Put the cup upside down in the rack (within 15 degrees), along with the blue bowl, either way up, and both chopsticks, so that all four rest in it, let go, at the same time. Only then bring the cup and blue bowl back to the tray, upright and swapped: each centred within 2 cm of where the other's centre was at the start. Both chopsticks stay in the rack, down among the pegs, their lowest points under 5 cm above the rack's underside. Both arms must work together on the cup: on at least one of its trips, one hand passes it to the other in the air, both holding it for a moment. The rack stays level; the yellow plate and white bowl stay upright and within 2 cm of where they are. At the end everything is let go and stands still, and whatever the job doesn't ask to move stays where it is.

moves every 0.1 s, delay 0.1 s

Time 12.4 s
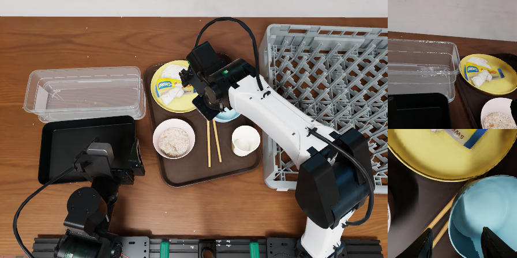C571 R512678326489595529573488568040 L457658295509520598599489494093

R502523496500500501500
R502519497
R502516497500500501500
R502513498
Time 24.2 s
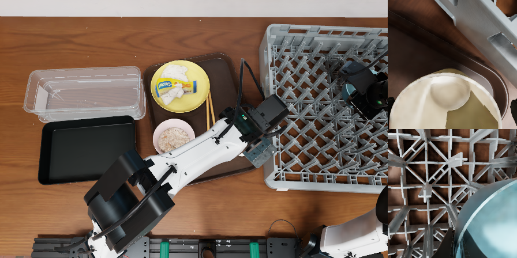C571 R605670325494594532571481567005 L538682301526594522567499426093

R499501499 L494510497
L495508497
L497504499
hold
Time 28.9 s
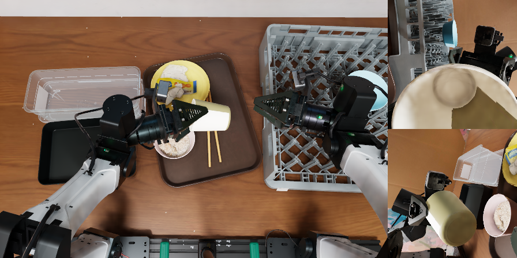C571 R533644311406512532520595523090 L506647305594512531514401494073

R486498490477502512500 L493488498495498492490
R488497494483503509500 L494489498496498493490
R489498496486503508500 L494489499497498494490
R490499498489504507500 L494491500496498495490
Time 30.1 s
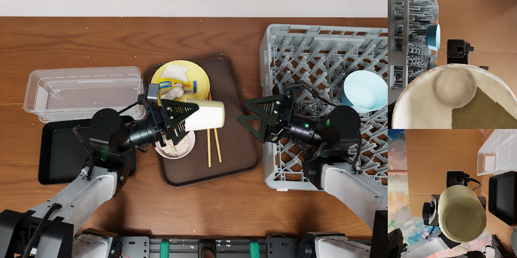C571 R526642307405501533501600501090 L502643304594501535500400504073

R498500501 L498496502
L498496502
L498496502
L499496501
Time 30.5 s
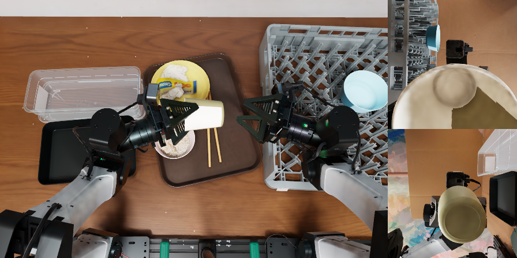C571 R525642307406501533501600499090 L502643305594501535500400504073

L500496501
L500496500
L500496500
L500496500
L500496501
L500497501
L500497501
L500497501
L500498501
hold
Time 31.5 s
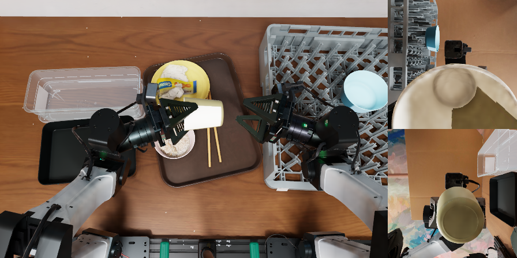C571 R525642307406501534500600499090 L502642305594501535500400503073

hold
R497499500
R494499500
R488499501
R485499504
R481499505
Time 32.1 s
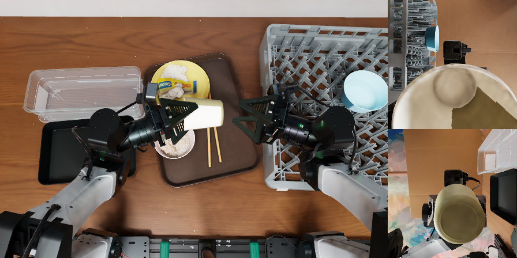C571 R522642306405501532500600498090 L502642305594500535499400503073

R481498508501503500500
R484498509501503500500
R487498511502504500500
R489498512502504500500
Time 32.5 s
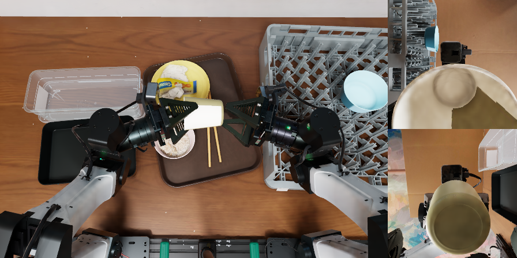C571 R516643305405501531501600498090 L502642305594500535499400502073

R490498512502503499500
R491497511502503500500
R492496511503502500500
R491496511503502500500
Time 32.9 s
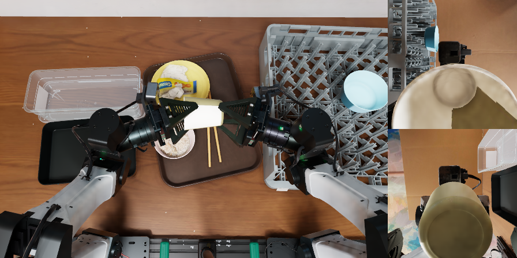C571 R512643305405502532501600497090 L502642305594500535499400502073

R492495511503502500500
R494494510504502500500
R496495510503502500500
R497496510503502500500
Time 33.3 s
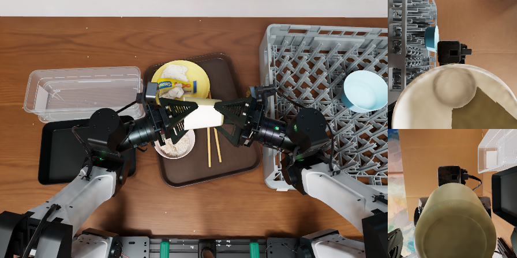C571 R510643305406502533501600497090 L502642305594500535499400502073

R498496510503501500500
R498496509503501500460
R499496509503501500460
R499495509503501500460
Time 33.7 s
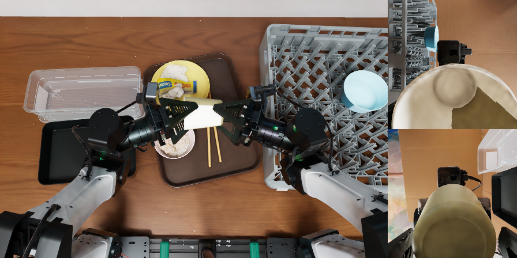C571 R510643306406502533501600497065 L502642305594500535499400502073

R499497508502501500460
R500497506502501500460 L501501498
R501497505502502500460 L501501498
R501498504 L501501498
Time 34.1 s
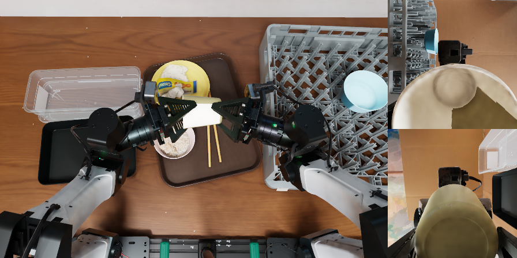C571 R509643306405502532501600498062 L501641306593500537499400502073

R501498504 L501501498
R501498504 L501501498
R501498504 L501501498
R501498504 L501501498
R501498504 L501501498
R501498503 L501501498
R501498503 L501501498
R501498503 L501501498
R501498503 L501501498
R501499503 L501501498
R501498503 L501501498
R501499503 L501501497
R501499503 L501501497
R501499502 L501501498
R501499502 L501501498
R501499502 L501501497
R501499502 L501501497
R501499502 L501501497
R501499502 L501501497
R501499502 L501501497
L501501497
L501501497499502500521
L501501497499502500521
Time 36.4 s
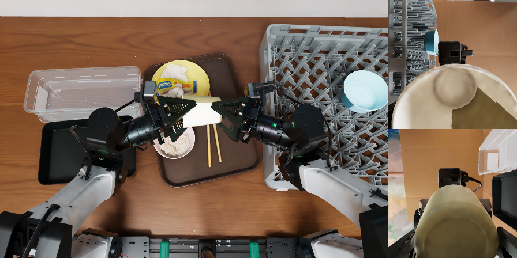C571 R509643307406502533501600499062 L501641306593500537500400501074

L501501497500502500518
R496507487495493500490 L497498505502497500500
R495510481493489500490 L496498508502495500500
R495510481493489500490 L496498508502495500500
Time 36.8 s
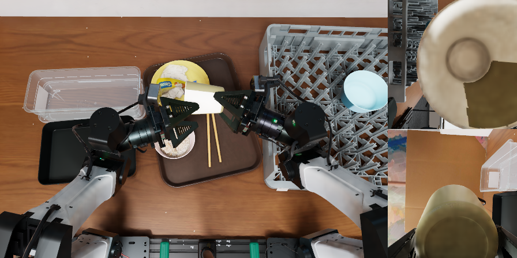C571 R510640312409499542502600505062 L502642303595501532500400504093

R496509481493489500490 L489498508502495500500
R499509483494490500490 L483499507502496500500
R505507485495492499490 L477500507503498502500
R510506487496494499490 L475501506505501503500
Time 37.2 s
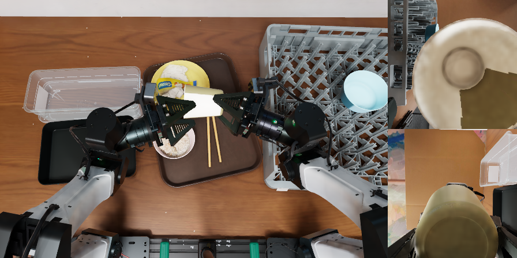C571 R510641311408500539501600502062 L501642304594501534499400503093

R515504486497495497490 L476501507508506506500
R519500485498495495490 L479499509512510509500
R524497484499496491490 L488497513518513512500
R526494484502496489490 L497496515525516513500
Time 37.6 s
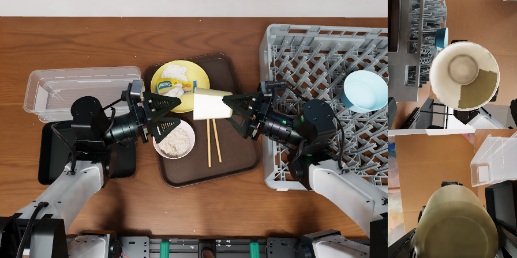C571 R517645311410510541506599490062 L492645308594508532506400507093

R526486486506496487490 L502495518530517514494
R525479490509496485490 L503495521533517515494
R525478491510496483490 L504495522537518515494
R526479493512496482490 L505495524540519514500
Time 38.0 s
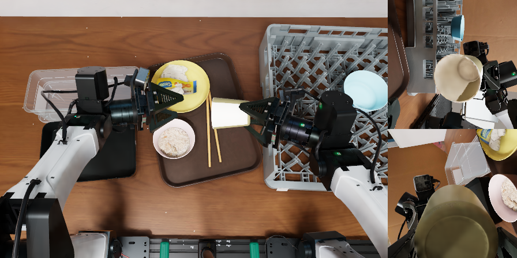C571 R528649308415531542522594474062 L492647312596520518521402500087

R527480496512497482490 L505498526540519514500
R528482498511498481490 L507501527538519514500
R528483499509499481490 L507505526536518515495
R529485500508500481490 L506507526533518515495
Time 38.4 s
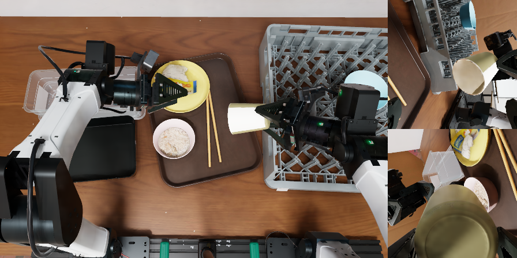C571 R538648306424550542540586470062 L493647318595531507531409473084

R530487501506500481490 L506509525530517516495
R530489500504501481490 L506510526528517516500
R531491501503501481490 L506511525525517516500
R531494502501502481490 L505512525523517516500
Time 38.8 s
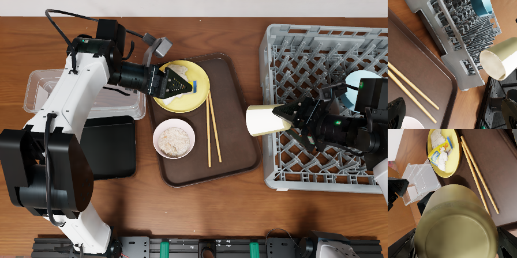C571 R549647304439566544557575466062 L495649324589545500538424447078

R532496502499502482490 L504513525523516516500
R532496501498503482490 L504513524522516516500
R532496501498503482490 L504514523520516517493
R532496501497504482490 L504515523519516517493
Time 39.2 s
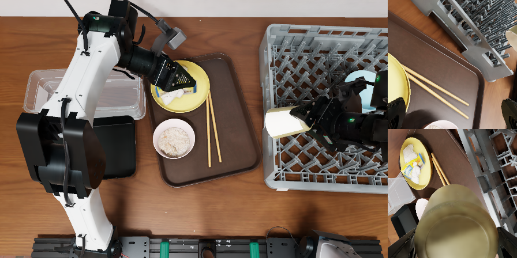C571 R558647304455578543568561461062 L496651331582557497539440430078

R533497501496504482490 L504520522519516517495
R533498500496504481490 L503523521518516517500
R533498500496505481490 L502528519517516518500
R534498499495505481490 L501532519517516518500
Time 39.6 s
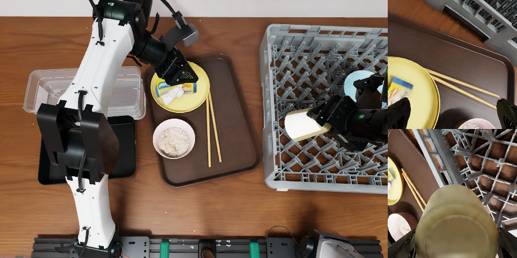C571 R571648303478589540578540453062 L498655338570572498535463414070

R535498499495506482490 L501535518517516518500
R535498498494506482490 L500537518517516518500
R533501498495506483490 L500537518517516518495
R531503499495505484490 L500537517516515517495
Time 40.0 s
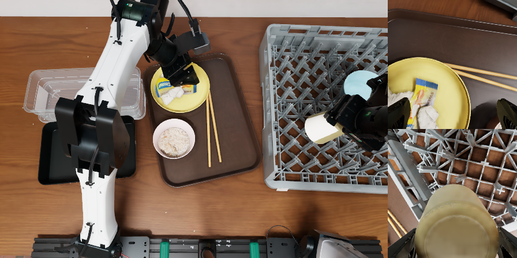C571 R582648302500594535581520445062 L498664343556583502526484405069

R521503500497503489490 L499529512511511513500
R516506501497502492490 L498530508508510513500
R512507501498502494490 L498531507506509512500
R510510501498502495490 L498533507506509512500
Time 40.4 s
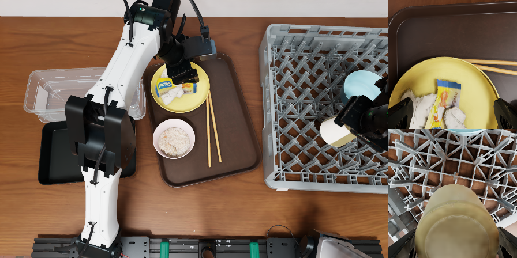C571 R589650302515594531581506441062 L499669348546588509517502401066

R506511499498501498490 L498529503503507509500
R503514498497501499490 L498526502502506508500
R501514499 L499523502502506508500
R500515499498500501490 L500524502502506507500
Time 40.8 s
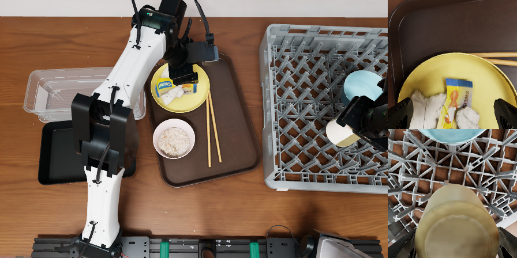C571 R592651302522593530580501440062 L499674350540591513510510401066

R499515499498500501490 L500524501501505507500
R498515499 L499524501500505506500
R497515499 L499522501500504506500
R496513499499499503490 L499520500500504505500
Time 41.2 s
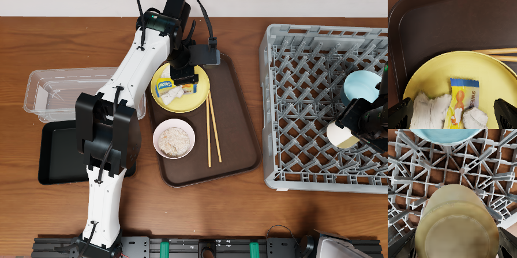C571 R594654302524593529579498439062 L499676351536592515506514401066

R495510499499499503490 L500518499499503504500
R495507499499499503490 L500516498498502503500
R495506500499499503490 L500515498498502502500
R495506500499499504490 L500515498498502502500
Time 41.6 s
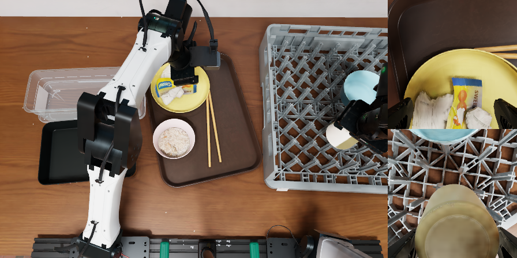C571 R594655302525593528579498439062 L499677352534593516505515401066

R495506500499499504490 L500515498498502502500
R495506500500499504490 L501512498498501502500
R495505500500499503490 L501508499
R497503500 L500503499
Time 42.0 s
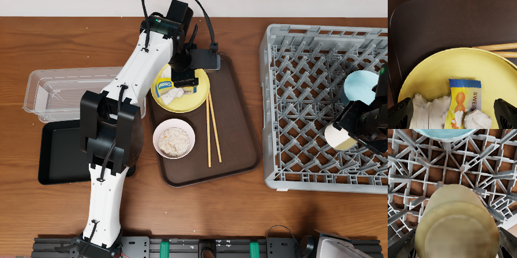C571 R593656302523593528579499439062 L499680351533593514503514401066

R498501501
hold
hold
hold
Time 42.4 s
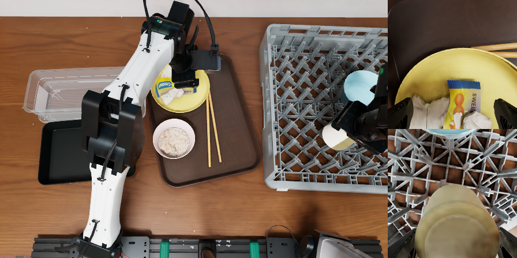C571 R592657302522593528580500439062 L499681351533593514503514401066

hold
R501501498 L500500500
R501502497 L500501500
R500505495 L499503499500500500495
R500507493 L499505499500500500495
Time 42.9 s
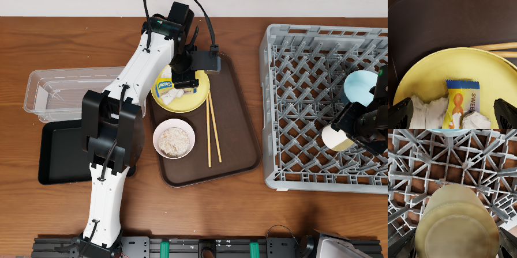C571 R592658301521594527580500439062 L499682351533594513503513401065

R500510492 L499508498499500500495
R500511492 L499509499499500501500
R500513494 L499513499497500503500
R500515496501500498490 L499517499496500504500
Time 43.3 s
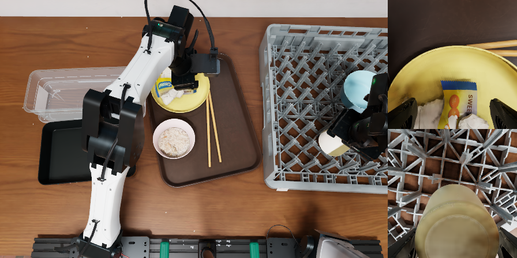C571 R592663300521594526579499439062 L498684350532594512503512401059

R500517497 L500520499494499506500
R500517498 L502516502494499507500
R501518498 L503510506495499506500
R501516498 L503507508497498505500
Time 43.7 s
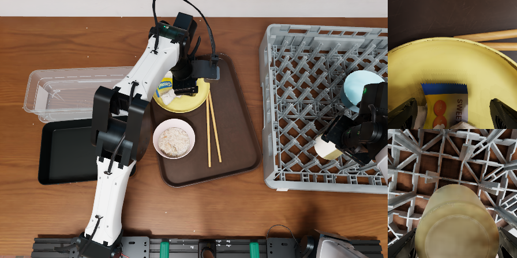C571 R592671299521594527579500439062 L497692348525597502502502400059

R501512498 L502504507499498503500
R502510499499500497490 L502502506500498502500
R502509500 L503501505500498501500
R502509500 L504501506500498501500
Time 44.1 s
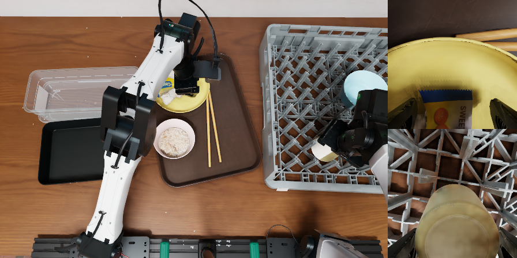C571 R592676299521594528579500439062 L497694349521598499501499400059

R502508499 L503501504
R502507500 L503501504
R502507501 L503500504
R502506500 L503500504
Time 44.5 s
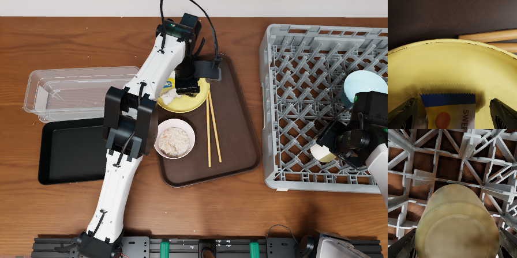C571 R593679299522594528579499439062 L497695349520598498502498400059

R501504500 L504501505
R501503500 L504500505
R502502500 L504499505
L503497504
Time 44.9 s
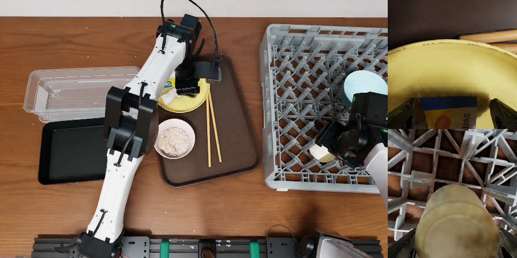C571 R593680299522594527579499439062 L497696349520598498502498400059

L503497504
L503497504
L503497504
L503497504
L502498503
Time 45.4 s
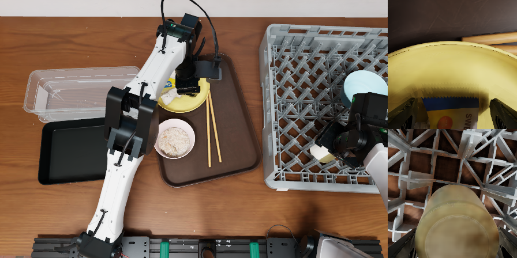C571 R593681299523594527579498439062 L498696350520598499503498400059

hold
hold
hold
hold
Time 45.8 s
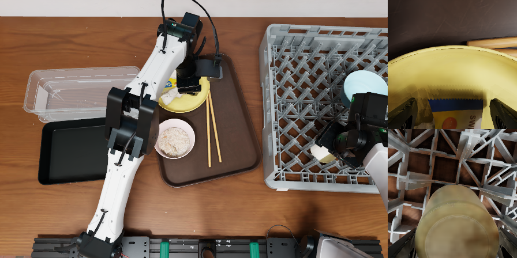C571 R593681299524593527579497439062 L498696351521598500503499400059

hold
hold
R499500500500500500524 L500500499499500501495
R499500500500500500524 L500500499499500501495
R500500500500500500520 L501501500500500500494
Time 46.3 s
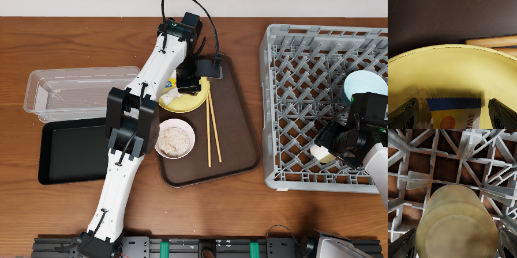C571 R593681299524593527579497439074 L498696350520598499503498400055

L500500500500500500494
L500500500500500500494
L500500500500500500494
L500500500500500500494
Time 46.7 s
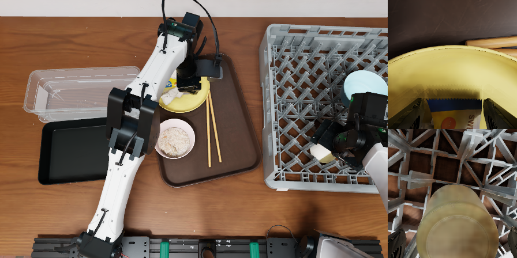C571 R593681299524593527579497439084 L498696350520598499503498400047

L500500500500500500494
L500500500500500500494
L500500500500500500494
L500500500500500500495
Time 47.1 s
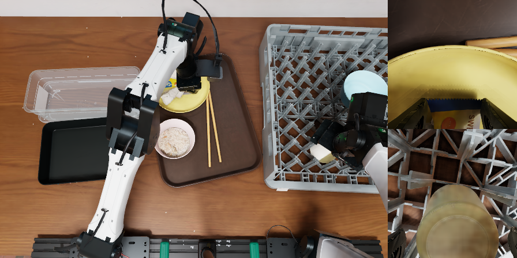C571 R593681299524593527579497439084 L498696350520598499503498400043

L500500500500500500507
L501499499500500499500
L501498499500501498500
L503495497500502496500
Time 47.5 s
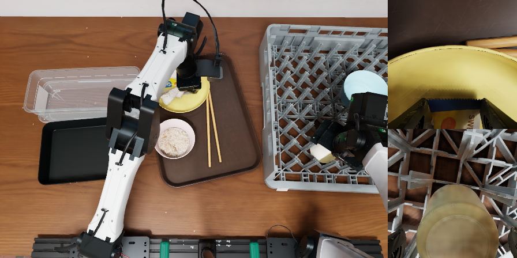C571 R593681299524593527579497439084 L498696350520598499503498400042

L505492495499503494500
L508487492499505491500
L512483490499508489500
L515479487499510488500
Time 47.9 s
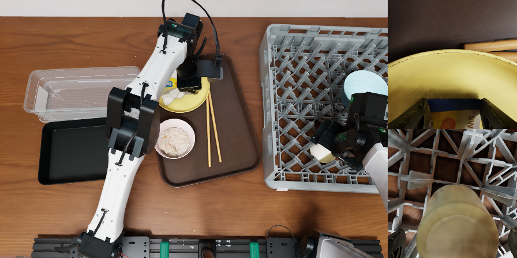C571 R593681299524593527579497439084 L499696350522597498502498400042

L517477487500511488500
L518476486501513489500
L520476486502514490500
L520476487502514492500
